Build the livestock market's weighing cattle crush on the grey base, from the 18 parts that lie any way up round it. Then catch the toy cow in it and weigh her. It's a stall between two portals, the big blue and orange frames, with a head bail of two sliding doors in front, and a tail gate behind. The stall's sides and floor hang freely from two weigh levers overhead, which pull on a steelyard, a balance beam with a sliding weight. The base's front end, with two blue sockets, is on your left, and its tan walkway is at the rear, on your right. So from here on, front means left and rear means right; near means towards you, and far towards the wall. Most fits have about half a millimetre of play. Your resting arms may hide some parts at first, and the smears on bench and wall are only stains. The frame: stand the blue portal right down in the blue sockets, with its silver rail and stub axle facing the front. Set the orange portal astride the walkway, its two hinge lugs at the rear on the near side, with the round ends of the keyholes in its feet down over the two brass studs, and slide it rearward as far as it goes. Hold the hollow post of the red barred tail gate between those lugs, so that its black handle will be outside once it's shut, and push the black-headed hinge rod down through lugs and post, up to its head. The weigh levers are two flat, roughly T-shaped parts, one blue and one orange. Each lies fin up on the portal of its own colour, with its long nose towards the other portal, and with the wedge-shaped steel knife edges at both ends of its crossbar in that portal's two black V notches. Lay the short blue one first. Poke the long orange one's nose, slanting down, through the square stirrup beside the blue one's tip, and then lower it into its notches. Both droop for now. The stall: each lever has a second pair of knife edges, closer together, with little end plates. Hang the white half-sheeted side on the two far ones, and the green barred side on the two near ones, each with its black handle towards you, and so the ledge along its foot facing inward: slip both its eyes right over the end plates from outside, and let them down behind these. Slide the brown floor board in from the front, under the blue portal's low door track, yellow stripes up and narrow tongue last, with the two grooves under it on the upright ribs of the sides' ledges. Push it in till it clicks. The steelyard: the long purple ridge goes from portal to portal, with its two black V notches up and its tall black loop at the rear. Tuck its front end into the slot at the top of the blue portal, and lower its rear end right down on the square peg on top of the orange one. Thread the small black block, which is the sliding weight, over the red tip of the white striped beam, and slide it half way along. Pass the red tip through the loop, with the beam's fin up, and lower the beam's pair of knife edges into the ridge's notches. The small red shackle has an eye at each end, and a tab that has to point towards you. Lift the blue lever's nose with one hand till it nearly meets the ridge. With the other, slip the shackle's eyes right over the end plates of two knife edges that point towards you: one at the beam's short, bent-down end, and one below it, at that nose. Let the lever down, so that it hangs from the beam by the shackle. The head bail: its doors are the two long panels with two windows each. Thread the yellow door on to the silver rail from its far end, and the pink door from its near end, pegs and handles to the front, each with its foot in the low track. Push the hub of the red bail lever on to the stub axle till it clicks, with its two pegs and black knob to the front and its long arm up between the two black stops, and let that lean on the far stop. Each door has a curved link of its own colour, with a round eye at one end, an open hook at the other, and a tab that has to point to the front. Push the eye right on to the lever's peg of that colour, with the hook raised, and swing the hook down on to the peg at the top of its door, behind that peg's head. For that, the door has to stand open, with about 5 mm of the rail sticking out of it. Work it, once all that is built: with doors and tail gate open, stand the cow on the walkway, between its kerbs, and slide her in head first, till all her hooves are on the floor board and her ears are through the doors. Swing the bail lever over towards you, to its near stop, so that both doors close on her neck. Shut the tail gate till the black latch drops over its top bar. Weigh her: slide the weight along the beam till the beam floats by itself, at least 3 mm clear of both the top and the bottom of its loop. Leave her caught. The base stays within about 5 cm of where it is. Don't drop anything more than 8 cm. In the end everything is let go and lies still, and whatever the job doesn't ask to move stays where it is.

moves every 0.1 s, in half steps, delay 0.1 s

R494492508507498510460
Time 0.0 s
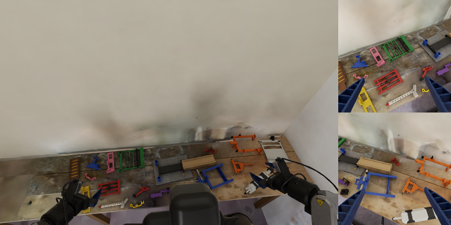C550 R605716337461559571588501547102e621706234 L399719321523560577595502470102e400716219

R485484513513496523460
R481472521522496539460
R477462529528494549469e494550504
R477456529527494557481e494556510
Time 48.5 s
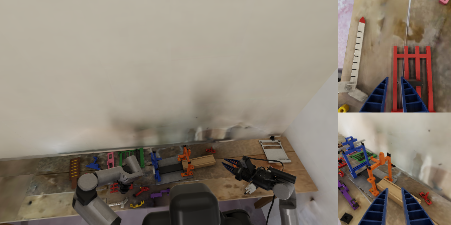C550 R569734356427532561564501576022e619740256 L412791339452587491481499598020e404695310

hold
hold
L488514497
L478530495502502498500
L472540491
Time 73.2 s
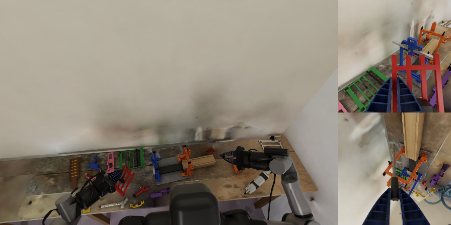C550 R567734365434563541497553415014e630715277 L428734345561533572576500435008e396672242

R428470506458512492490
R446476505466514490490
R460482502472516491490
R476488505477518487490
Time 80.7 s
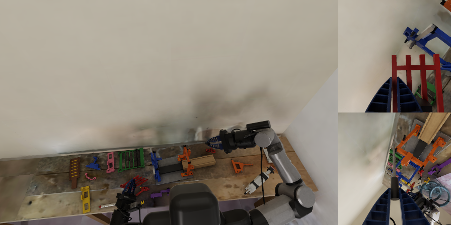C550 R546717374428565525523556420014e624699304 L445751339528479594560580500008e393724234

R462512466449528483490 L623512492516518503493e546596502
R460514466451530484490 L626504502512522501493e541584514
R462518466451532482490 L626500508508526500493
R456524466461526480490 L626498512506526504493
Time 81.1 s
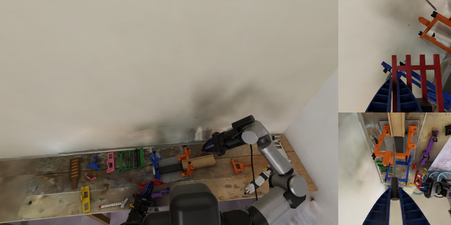C550 R539720367442580511504517402014e618694313 L471753338543471586557582499008e402743235

R449530469471522483490 L623498516503526510493
R447534473486510491490 L595496515501520510493
R453534482 L568494511502514508493e527534517
R474522491 L536496506500506504493e520520503
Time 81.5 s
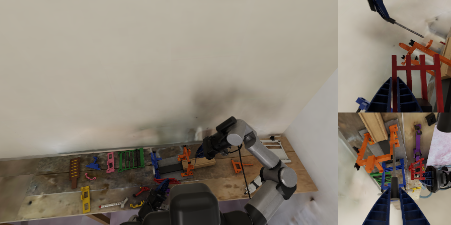C550 R529726362450586504491500400014e611693320 L493754341558474577550586491008e406753243

R492510494 L508494502
L500494500
L500496500
hold
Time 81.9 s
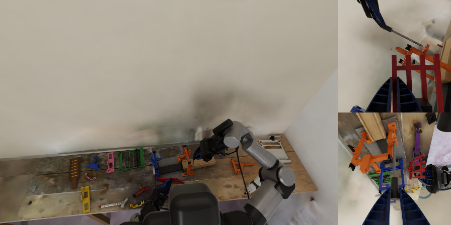C550 R527728361450587504492500400014e611694321 L495754341559475576549587491008e408755244

hold
Le483494523
Le468484546
L504498496e463480560
Le465478564
Le466474572
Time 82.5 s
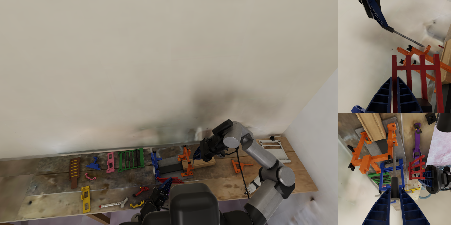C550 R527728361450587504492500400014e611694321 L496753341559474576550586491008e403753251

L498506502e466470580
L494510504e470468587
L492512506e474464589
L490514505498496506493e480466585
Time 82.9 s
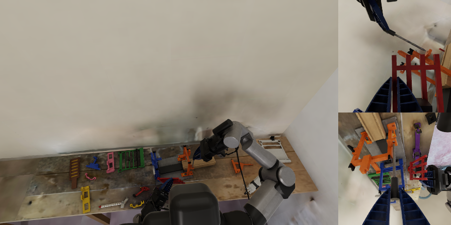C550 R527728361450587504492500400014e611694321 L497752340560472575551585491008e399750262

L490512505498496506493
L490512505
L490508505
L492506504
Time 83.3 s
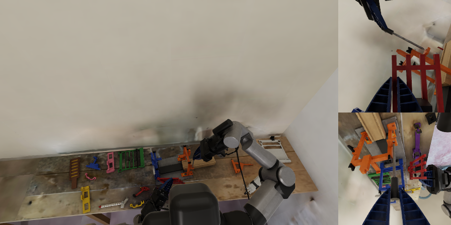C550 R527728361450587504492500400014e611694321 L496753341560474576550586491008e397747269

L496504502
L498502502
hold
hold
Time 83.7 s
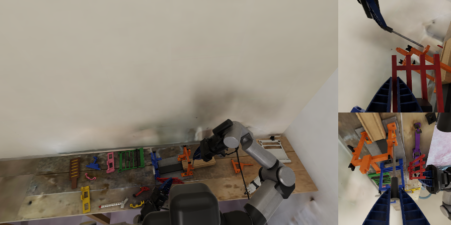C550 R527728361450587504492500400014e611694321 L496753341559475576549587491008e397746271

hold
hold
L524502505500504504493
L550504508501508510493
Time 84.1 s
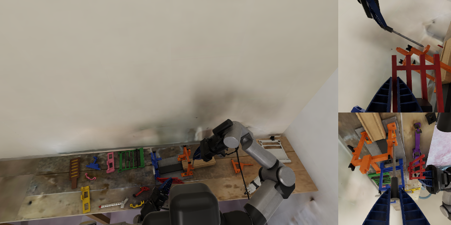C550 R527728361450587504492500400014e611694321 L497754341560475576548587490008e397746272

L588500508505512516493
L614498508507516520493
L628498498513516521493
L631504493521512523493
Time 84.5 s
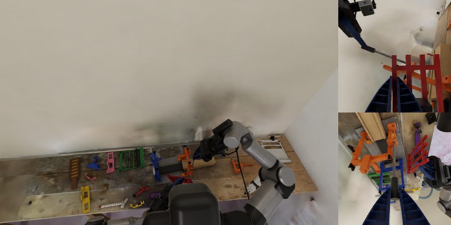C550 R527728361450587504492500400014e611694321 L516755342570482569534594491008e405754278

L631528489521512527493
L627546488519514529493
L616550508509508528493
L607546525501500528493
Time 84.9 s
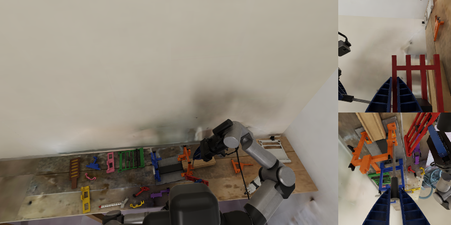C550 R527728361450587504492500400014e611694321 L542762341578489561513599502008e423764286

L568526535495486518493
L534512542496476510493
L515506525496486504493
L508500504
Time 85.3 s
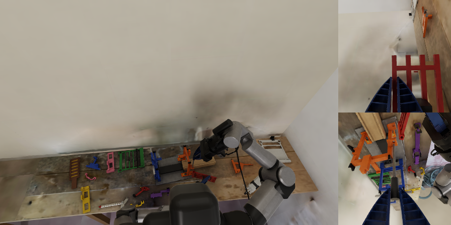C550 R527728361450587504492500400014e611694321 L554768348572500569500600500008e437767292

hold
hold
L499500510502496500493
R502502500 L497500518502494500493
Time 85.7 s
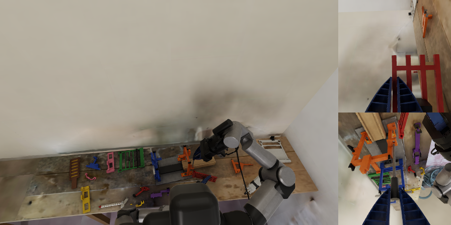C550 R527728361450587504492500400014e611694321 L554768349572500570500600500008e439767292

R502504500 L495500520500492500493
L495500520498492500493
R500504500500500502490 L497500520498494500493
L497500520500492500493
